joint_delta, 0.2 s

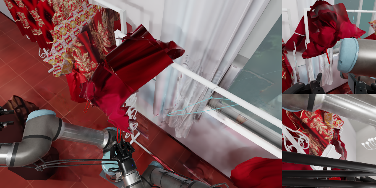R joints 169 -82 137 -244 -117 32, 84 246 1507, 61 78 14, -69 44 57, 30. L joints 36 -133 -15 -189 77 -5, -91 705 1598, 70 -60 -38, -65 -76 0, 54. Camera -127 -2 2360, 48 26 -83, 48 -88 0

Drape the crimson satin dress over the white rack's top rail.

R487500507498513502471 L500500500500500500501
